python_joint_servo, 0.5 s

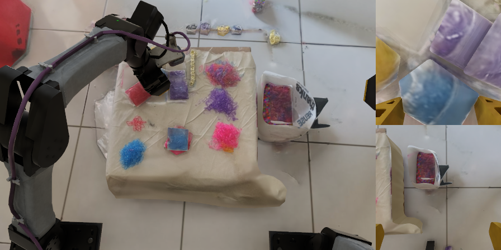R joints -13 78 97 -82 -5 -11, 278 -359 292, 45 -1 -89, -2 -100 0, 93. L joints -24 129 102 -52 8 32, 426 98 23, 11 -19 -98, -83 -55 2, 58. Camera 70 -11 716, 31 2 -95, 4 -100 -1
right.servo_j([-0.231, 1.358, 1.685, -1.436, -0.094, -0.189])
right.gripper.move(0.093)
left.servo_j([-0.421, 2.257, 1.778, -0.911, 0.134, 0.556])
left.gripper.move(0.058)

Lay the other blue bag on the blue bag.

left.servo_j([-0.510, 1.980, 1.647, -1.043, 0.141, 0.612])
left.gripper.move(0.055)
